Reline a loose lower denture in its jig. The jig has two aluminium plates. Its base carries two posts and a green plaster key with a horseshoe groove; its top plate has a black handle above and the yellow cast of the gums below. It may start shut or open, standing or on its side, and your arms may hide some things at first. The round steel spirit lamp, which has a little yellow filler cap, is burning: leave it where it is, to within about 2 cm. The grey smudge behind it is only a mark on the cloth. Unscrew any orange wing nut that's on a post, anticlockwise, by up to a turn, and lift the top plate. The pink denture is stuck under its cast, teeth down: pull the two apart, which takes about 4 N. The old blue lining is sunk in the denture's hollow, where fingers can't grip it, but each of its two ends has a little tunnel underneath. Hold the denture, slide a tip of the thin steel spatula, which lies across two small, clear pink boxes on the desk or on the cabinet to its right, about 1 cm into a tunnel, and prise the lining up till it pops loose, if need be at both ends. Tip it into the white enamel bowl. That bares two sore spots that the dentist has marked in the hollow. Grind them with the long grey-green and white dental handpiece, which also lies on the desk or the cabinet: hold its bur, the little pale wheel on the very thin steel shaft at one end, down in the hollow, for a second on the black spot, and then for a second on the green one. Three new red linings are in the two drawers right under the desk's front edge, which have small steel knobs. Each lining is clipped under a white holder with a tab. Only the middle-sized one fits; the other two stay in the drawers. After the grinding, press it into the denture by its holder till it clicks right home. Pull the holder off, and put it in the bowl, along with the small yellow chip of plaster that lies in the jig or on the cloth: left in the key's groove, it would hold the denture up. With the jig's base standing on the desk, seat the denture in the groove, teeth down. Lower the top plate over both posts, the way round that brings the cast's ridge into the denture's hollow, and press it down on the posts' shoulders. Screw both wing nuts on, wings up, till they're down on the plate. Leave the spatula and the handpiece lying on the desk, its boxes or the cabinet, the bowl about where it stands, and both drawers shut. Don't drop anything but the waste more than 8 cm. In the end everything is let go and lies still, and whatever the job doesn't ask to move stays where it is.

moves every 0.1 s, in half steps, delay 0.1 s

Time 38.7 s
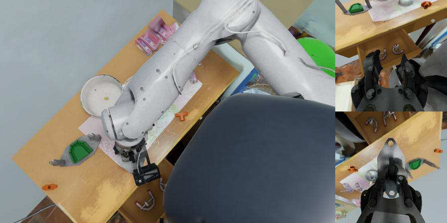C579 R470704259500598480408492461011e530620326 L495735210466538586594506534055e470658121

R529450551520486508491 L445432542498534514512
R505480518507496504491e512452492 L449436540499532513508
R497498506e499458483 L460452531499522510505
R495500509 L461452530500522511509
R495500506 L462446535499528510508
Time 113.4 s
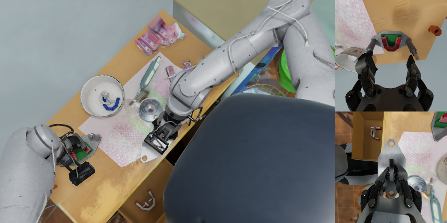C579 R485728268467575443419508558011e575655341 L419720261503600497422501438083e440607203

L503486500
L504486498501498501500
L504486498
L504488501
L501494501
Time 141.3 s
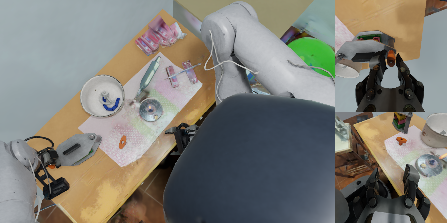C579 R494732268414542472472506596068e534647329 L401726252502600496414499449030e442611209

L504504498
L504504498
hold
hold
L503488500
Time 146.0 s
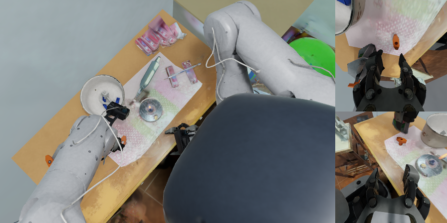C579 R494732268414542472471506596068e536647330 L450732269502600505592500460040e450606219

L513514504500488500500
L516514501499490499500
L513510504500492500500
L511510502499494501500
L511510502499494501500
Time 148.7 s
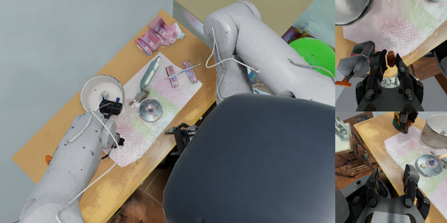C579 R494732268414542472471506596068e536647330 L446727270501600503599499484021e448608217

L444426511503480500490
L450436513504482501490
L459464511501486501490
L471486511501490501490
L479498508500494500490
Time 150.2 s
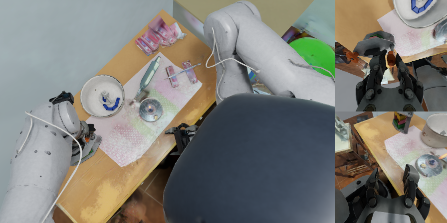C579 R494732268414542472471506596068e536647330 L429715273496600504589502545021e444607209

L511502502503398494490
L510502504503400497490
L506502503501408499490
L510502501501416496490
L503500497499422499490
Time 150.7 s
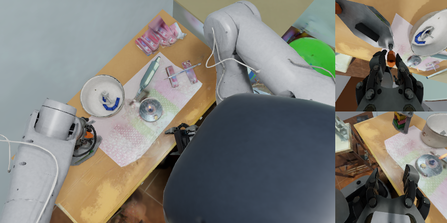C579 R494732268414542472471506596068e536647330 L431716272496600502515499599021e439614204

L494496495497418503490
L494498492497408503490e524460525
L498498490497398500490e528456529
L495498487496426502490e522466523
L492498485493454502490e515478514
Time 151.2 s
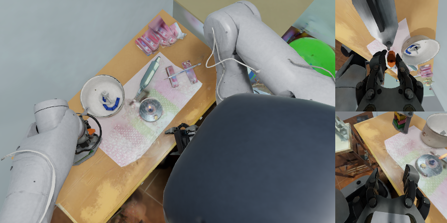C579 R494732268414542472471506596068e536647330 L432716273496600500462498593021e442609207

L493498490496488502490
L496498499
hold
hold
hold
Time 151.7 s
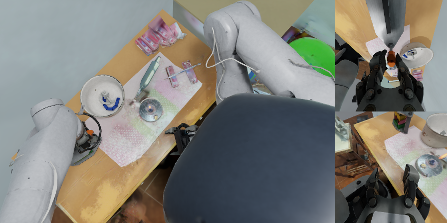C579 R494732268414542472471506596068e536647330 L432715271496600498451500587021e443607209

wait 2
L499508499
L500516497500498500490
L501526496
L501528499
L500520500
L500518500
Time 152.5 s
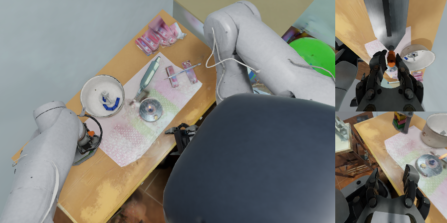C579 R494732268414542472471506596068e536647330 L432720271496600498450500587021e443609210

L500518500
L501518499e506504514
L500516500e508502512
L497508500
L499510501
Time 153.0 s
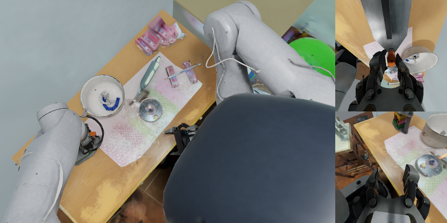C579 R494732268414542472471506596068e536647330 L432723271496600498450500587021e444610211

L500514500
L500514500
L500508500
hold
hold
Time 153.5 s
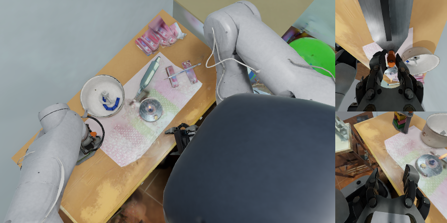C579 R494732268414542472471506596068e536647330 L432725271496600498450500587021e443612212

hold
L499502499500534500490
L499502499500570500490
L500502500500578500490
L500502500500580500490
L500502497500592500490e518482522
L500502497499602501490e524476530
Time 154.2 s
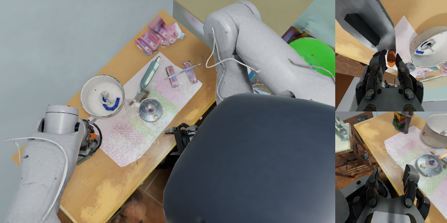C579 R494732268414542472471506596068e536647330 L430725272496600503521498598021e444612212

L498502493494604503490
L498502493496602502490
L497502494499604501490e505498507
L497502494499604501490e499502499
L500502497499602499490
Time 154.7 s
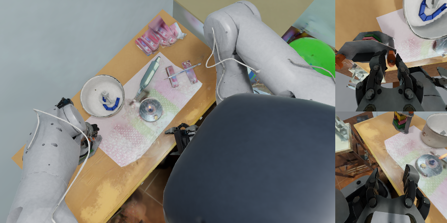C579 R494732268414542472471506596068e536647330 L430726273498600505594500535021e448609217

L500502497499602501490
L499502499499602501490
L500502497499602501490e494506495
L499502499500600500490e487510488
L503504500500596497490
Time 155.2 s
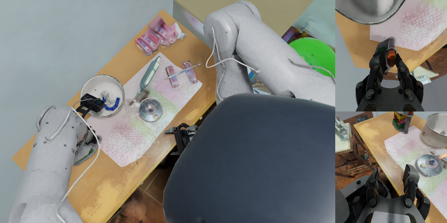C579 R494732268414542472471506596068e536647330 L430726274502600504587500450021e448609218

L503502500500590500490
L503502500500586500490
L503502500500584497490e487512485
L504502501500584497490e490508490
L504502501501592499490
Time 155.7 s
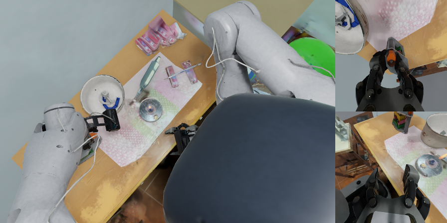C579 R494732268414542472471506596068e536647330 L431726274505600500514500401021e447611216

L504502498500600500490
L504502496497608500490
L503502494497610500490
L503502494497606500490
L503502494497604500490
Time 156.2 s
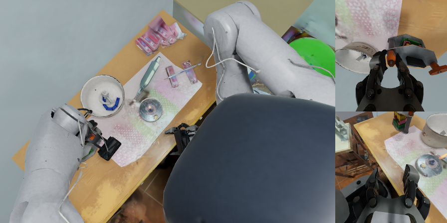C579 R494732268414542472471506596068e536647330 L433727274503600497426501433021e449609219

L501502493497558500520
L500502494497512500520e496502496
L501502496499500501516e493504493
L504500501
L504500501
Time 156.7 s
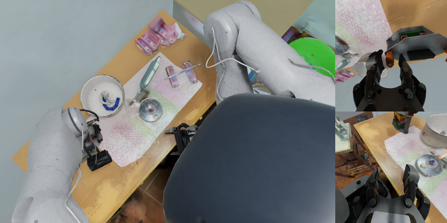C579 R494732268414542472471506596068e536647330 L433727272501600495412499453039e451607220

hold
hold
L501464501
L501430501
L497444506
L497480503
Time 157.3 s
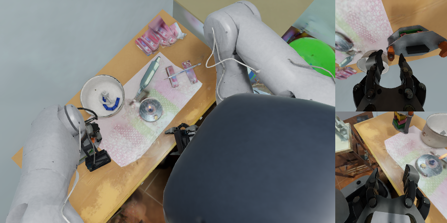C579 R494732268414542472471506596068e536647330 L433718273502600496412499453039e451603218

hold
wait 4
L500500500500458500500
L500500500500418500500
L504502501501408499500
L503502503503408497500
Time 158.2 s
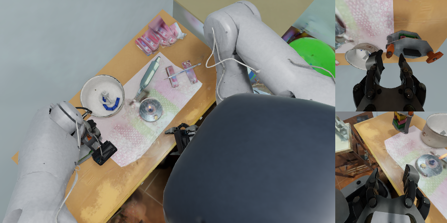C579 R494732268414542472471506596068e536647330 L433718273503600496437498423039e450603216

L504502504503408497500
L502502504501408499500
L504502504501414499500
L503502503501420499500
L501500501500418500500
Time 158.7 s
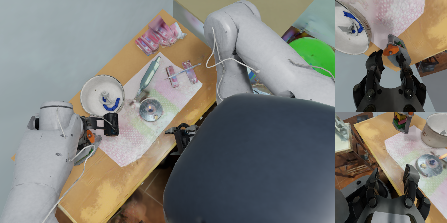C579 R494732268414542472471506596068e536647330 L432718274505600501516500401039e445607211

L497500500499414501500e519482521
L494500497499404501500e518482519
L493498496497398503500
L474496484496422502500
L458494478499450501500
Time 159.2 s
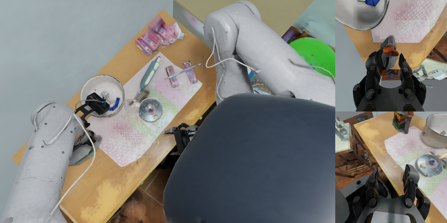C579 R494732268414542472471506596068e536647330 L430718273504600504584499446039e446606213

L444494475500460503500
L447494475500462500500e478512471
L447496475500462500500e478516468
L451498474500460500500
L455498472500462500500
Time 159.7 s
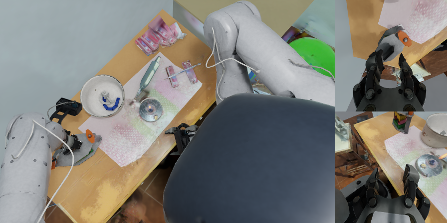C579 R494732268414542472471506596068e536647330 L418717267501600505597500475039e443607208

L455500469500464500500
L455502466500462500500
L456502465499462501500
L461502466499466501500
L468502470500472500500e486514474
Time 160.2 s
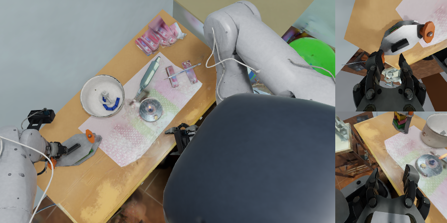C579 R494732268414542472471506596068e536647330 L407716260499600505600500509039e440608202

L474502476500476500500e486516476
L485502489500486500500
L488502492500490500500
L488502489500488500500
L485502486499488499500
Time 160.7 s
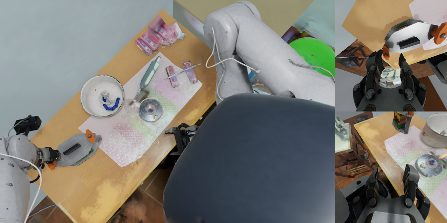C579 R494732268414542472471506596068e536647330 L402716255498600505597500526039e438610198

L488502489499490499500
L488502489500490500500
L488502489500490500500
L488502489500490500500
L491502492499492501500
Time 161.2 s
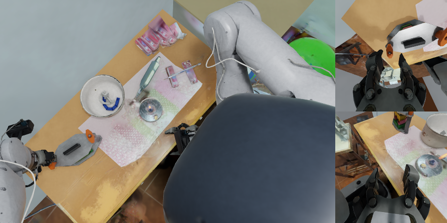C579 R494732268414542472471506596068e536647330 L399716253498600505594500534039e437611197

L495502493
L498502496
hold
hold
L500526497
L501548496500502500500
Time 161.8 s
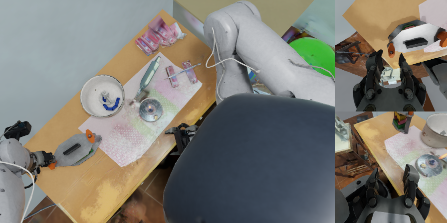C579 R494732268414542472471506596068e536647330 L398717252498600505594500535039e437611197

L501550496
L500536497
L500518500500500500461
L500508500499500499461
L499502501500500500475
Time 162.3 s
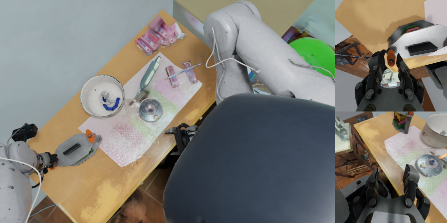C579 R494732268414542472471506596068e536647330 L399725251499600505594500535021e437616199

L499500501500500500480
L500500500500500500480
L500502500500500500480
L500502500500542500490
L500502500500586500490
L500502500499598501490e498506496
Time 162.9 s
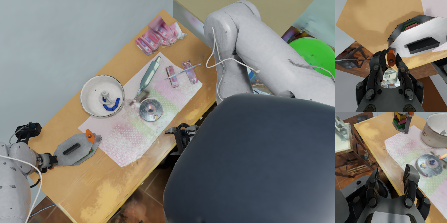C579 R494732268414542472471506596068e536647330 L399725252500600505599499513021e437616199

L500502500499596501490e495510490
L501502501501588499490
L501502501501584499490
L503502500500574500490
L503502500500566500490
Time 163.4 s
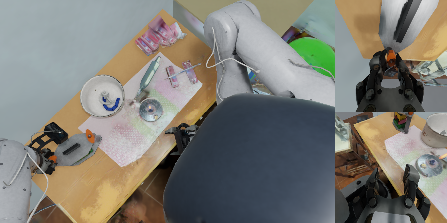C579 R494732268414542472471506596068e536647330 L399726253503600503570500429021e436618198

L503502500500564497490
L503502500500564497490
L503502500499576499490
L503502500500588500490e514476529
L504502498499596501490e515474531
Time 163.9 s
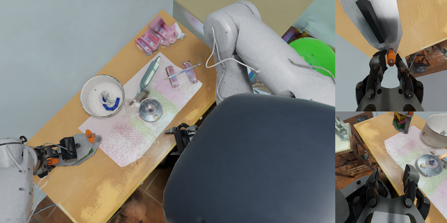C579 R494732268414542472471506596068e536647330 L400726253505600502517501402021e436618198

L503502491496598502490
L503502491496598499490
L501502493497596500490
L498502493497596503490
L498502493497598503490
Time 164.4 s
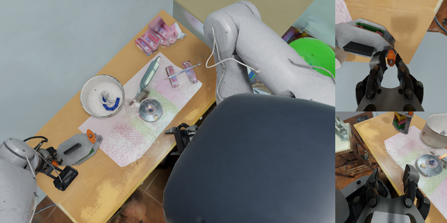C579 R494732268414542472471506596068e536647330 L402726253504600497425501433021e439614204

L498502493497554500520
L498502493497512500520
L498502496499500501516
hold
Le495504493
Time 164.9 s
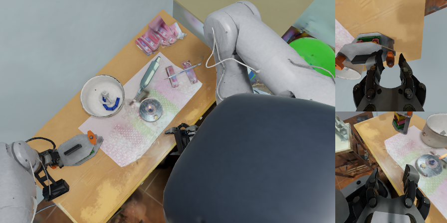C579 R494732268414542472471506596068e536647330 L402727251502600495412500453039e440613205

Le495504493
hold
L500474500
L500446500
L494428503
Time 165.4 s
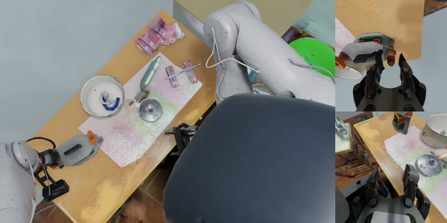C579 R494732268414542472471506596068e536647330 L402724251503600495412500453039e440611204

L497426503
L497456503
L497482503
hold
hold
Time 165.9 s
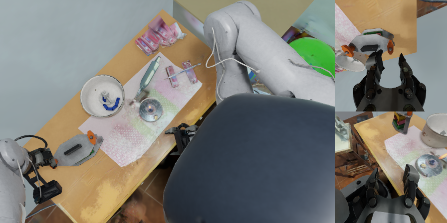C579 R494732268414542472471506596068e536647330 L402713251502600495412500453039e441604201

hold
hold
hold
hold
hold
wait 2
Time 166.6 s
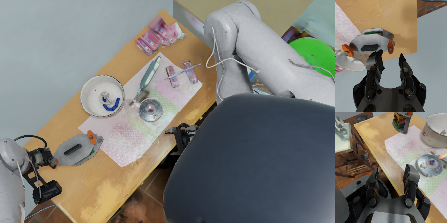C579 R494732268414542472471506596068e536647330 L402713251502600495412500453039e441604201

hold
hold
hold
hold
hold
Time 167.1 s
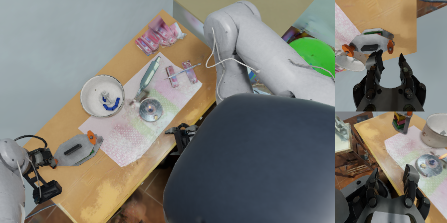C579 R494732268414542472471506596068e536647330 L402713251502600495412500453039e441604201

done
